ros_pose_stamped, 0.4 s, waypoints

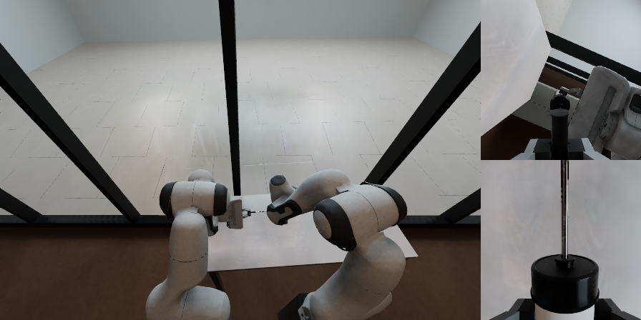R 437 -146 180, -1 -18 -98, 100 1 -1, 34. L 436 33 178, 1 -100 1, 41 1 91, 10. Camera -88 78 1153, 69 -1 -72, -4 -100 -2
right_pose: {position: {x: 0.4368, y: -0.1460, z: 0.1804}, orientation: {x: 0.702, y: 0.707, z: -0.065, w: 0.061}}
right_gripper: {position: 0.0345}
left_pose: {position: {x: 0.4362, y: 0.0327, z: 0.1781}, orientation: {x: 0.687, y: 0.154, z: -0.146, w: 0.695}}
left_gripper: {position: 0.0104}

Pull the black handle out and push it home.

right_pose: {position: {x: 0.4375, y: -0.1426, z: 0.1804}, orientation: {x: 0.702, y: 0.707, z: -0.063, w: 0.061}}
right_gripper: {position: 0.0271}
left_pose: {position: {x: 0.4368, y: -0.0301, z: 0.1784}, orientation: {x: 0.689, y: 0.154, z: -0.147, w: 0.693}}
left_gripper: {position: 0.0040}
